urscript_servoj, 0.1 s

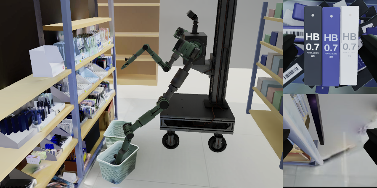R joints 121 -82 -66 -103 13 88 -6, 734 -416 558, 74 3 -67, 4 -100 0, 75. L joints 61 83 -110 -20 -29 35 47, 578 587 57, 33 -13 -93, -35 -94 0, 67. Torso joints 227. Base. Camera 197 2068 1194, 12 -93 -34, -99 -13 0
servoj([2.1067, -1.4356, -1.1433, -1.7931, 0.2196, 1.5318, -0.0996]) # right
rq_move(0) # right
servoj([1.0574, 1.4445, -1.9125, -0.3456, -0.5064, 0.6161, 0.8273]) # left
rq_move(28) # left
set_torso([0.227])
set_base([0.000, 0.000, 0.0000])

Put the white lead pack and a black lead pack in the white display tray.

servoj([1.0618, 1.4444, -1.9104, -0.3568, -0.5041, 0.6216, 0.8211]) # left
rq_move(72) # left
set_base([0.000, 0.000, 0.0001])
